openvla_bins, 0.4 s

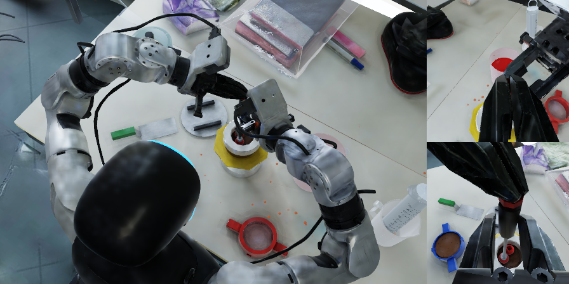R 55 -64 797, -48 -49 73, 85 -47 24, 17. L 51 -85 761, 90 26 35, -8 89 -45, 0. Camera 927, 0 -45 -89

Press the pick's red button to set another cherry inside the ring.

135 120 111 128 130 132 0 115 109 108 128 128 128 1
